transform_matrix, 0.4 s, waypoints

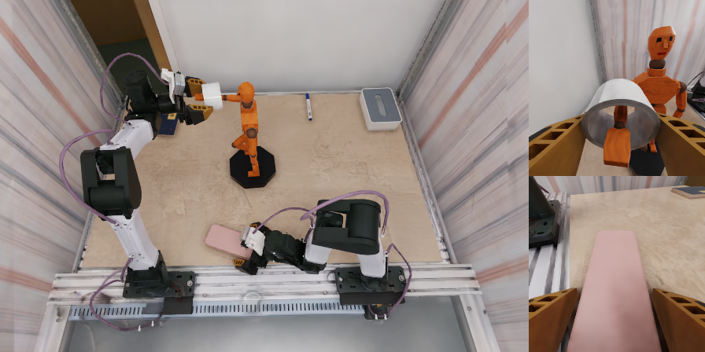R 109 64 13, 31 81 -49, 94 -35 0, 93. L 458 154 292, 17 -99 -1, -99 -17 -3, 76. Camera -171 4 939, 50 -1 -87, -2 -100 0
right matrix: 0.171 0.936 0.307 0.109 0.462 -0.351 0.814 0.064 0.870 0.003 -0.492 0.013; gripper: 0.093
left matrix: -0.026 -0.985 0.168 0.458 -0.011 -0.168 -0.986 0.154 1.000 -0.027 -0.007 0.292; gripper: 0.076

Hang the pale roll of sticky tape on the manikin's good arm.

right matrix: 0.163 0.936 0.311 0.111 0.435 -0.351 0.829 0.067 0.885 0.000 -0.465 0.013
left matrix: -0.013 -0.989 0.148 0.458 -0.010 -0.148 -0.989 0.144 1.000 -0.014 -0.008 0.278; gripper: 0.069
